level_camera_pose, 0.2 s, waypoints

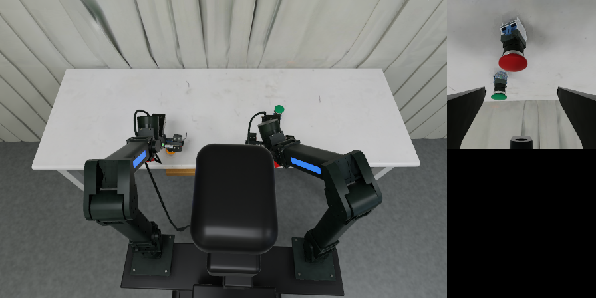R 178 851 505, 4 76 64, -100 0 7, 84. L -208 859 502, 4 82 57, -100 0 7, 84. Camera 974, 1 88 48, 100 -2 0
R545713376504576564400500507084 L448715376504582557400500507084

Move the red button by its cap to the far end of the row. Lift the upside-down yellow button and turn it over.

R545713377504576565400500507084 L448715376503582557400499507084
